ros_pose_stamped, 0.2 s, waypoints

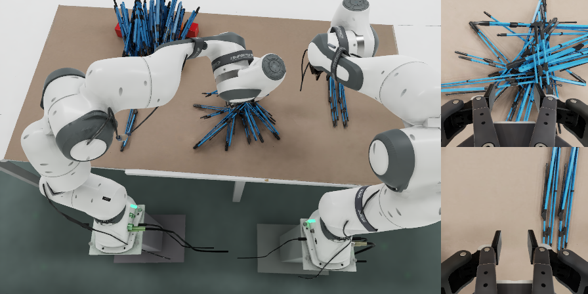R 507 -343 148, 4 -5 -100, 0 -100 5, 35. L 381 -39 151, 26 20 -94, 64 -77 2, 54. Camera -188 -4 1097, 38 2 -93, 7 -100 0
right_pose: {position: {x: 0.5071, y: -0.3427, z: 0.1481}, orientation: {x: 1.000, y: -0.001, z: 0.020, w: 0.023}}
right_gripper: {position: 0.0351}
left_pose: {position: {x: 0.3809, y: -0.0385, z: 0.1508}, orientation: {x: -0.928, y: -0.334, z: -0.160, w: 0.049}}
left_gripper: {position: 0.0537}

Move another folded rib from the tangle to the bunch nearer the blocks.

right_pose: {position: {x: 0.5153, y: -0.3239, z: 0.1494}, orientation: {x: 1.000, y: -0.005, z: 0.001, w: 0.002}}
right_gripper: {position: 0.0354}
left_pose: {position: {x: 0.3962, y: -0.1026, z: 0.1323}, orientation: {x: -0.902, y: -0.401, z: -0.146, w: 0.064}}
left_gripper: {position: 0.0530}
